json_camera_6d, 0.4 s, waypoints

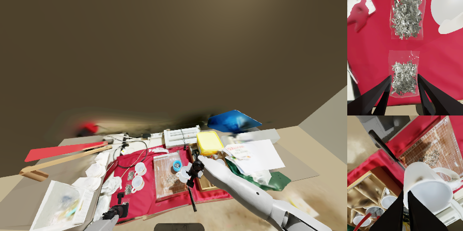R 127 435 748, -14 75 64, -89 -38 25, 8. L -364 682 756, -3 49 87, 99 -8 8, 52. Base. Camera 1031, 0 -74 -67
{"right": {"position": [0.127, 0.435, 0.748], "rotation": [-0.430, 0.539, -0.724, -0.892, -0.380, 0.246], "gripper": 0.008}, "left": {"position": [-0.364, 0.682, 0.756], "rotation": [-0.106, -0.870, 0.481, 0.994, -0.078, 0.079], "gripper": 0.052}, "base": [0.000, 0.000, 0.000]}

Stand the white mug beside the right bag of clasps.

{"right": {"position": [0.122, 0.435, 0.748], "rotation": [-0.399, 0.549, -0.734, -0.906, -0.361, 0.223], "gripper": 0.000}, "left": {"position": [-0.360, 0.645, 0.732], "rotation": [-0.106, -0.869, 0.483, 0.994, -0.077, 0.079], "gripper": 0.057}, "base": [0.000, 0.000, -0.002]}
